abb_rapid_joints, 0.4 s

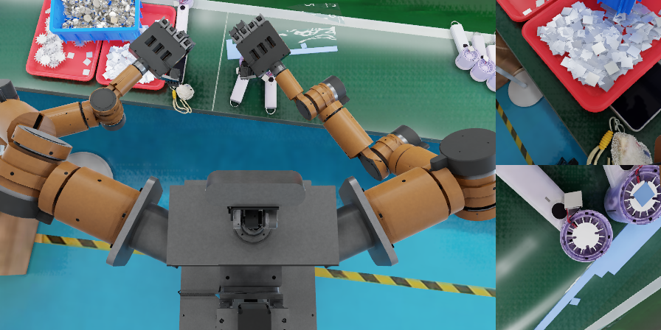R joints 135 -100 -97 -50 6 -7 -26, 545 8 114, 33 4 -94, -94 -1 -33, 62, tips -95 -72 150, -111 -134 153, -87 -153 152, -37 -90 43, -19 -109 35. L joints -105 -43 -46 114 -138 32 -72, 495 240 116, 7 8 -99, 99 -8 7, 63, tips -95 71 152, -112 136 153, -88 155 151, -37 90 42, -19 109 35. Camera -154 20 1358, 23 -1 -97, 0 -100 1
T_ROB_R: MoveAbsJ [135.2,-100.5,-96.9,-50.2,5.7,-7.1,-25.8], vmax, fine, tool0;
T_ROB_R: g_MoveTo 61.6;
T_ROB_R: Set_thumb [-95.2,-72.2,150.3];
T_ROB_R: Set_index [-111.3,-134.4,153.5];
T_ROB_R: Set_middle [-87.0,-153.1,151.8];
T_ROB_R: Set_ring [-37.1,-90.3,42.9];
T_ROB_R: Set_little [-18.7,-109.0,35.1];
T_ROB_L: MoveAbsJ [-104.6,-43.5,-46.2,114.4,-137.6,32.4,-71.6], vmax, fine, tool0;
T_ROB_L: g_MoveTo 63.2;
T_ROB_L: Set_thumb [-94.9,71.0,151.6];
T_ROB_L: Set_index [-112.1,136.4,153.4];
T_ROB_L: Set_middle [-87.8,154.8,151.3];
T_ROB_L: Set_ring [-36.8,90.4,42.5];
T_ROB_L: Set_little [-18.6,109.2,34.6];

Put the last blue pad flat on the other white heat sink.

T_ROB_R: MoveAbsJ [136.2,-98.4,-98.9,-49.9,7.7,-6.7,-24.4], vmax, fine, tool0;
T_ROB_R: g_MoveTo 60.4;
T_ROB_R: Set_index [-111.3,-134.5,153.5];
T_ROB_R: Set_middle [-87.5,-153.7,151.8];
T_ROB_R: Set_ring [-37.6,-90.7,42.3];
T_ROB_R: Set_little [-18.8,-109.1,35.2];
T_ROB_L: g_MoveTo 62.4;
T_ROB_L: Set_thumb [-94.4,71.6,151.1];
T_ROB_L: Set_index [-112.4,136.8,153.4];
T_ROB_L: Set_middle [-88.0,155.1,151.2];
T_ROB_L: Set_ring [-37.1,90.7,42.3];
T_ROB_L: Set_little [-18.7,109.4,34.6];
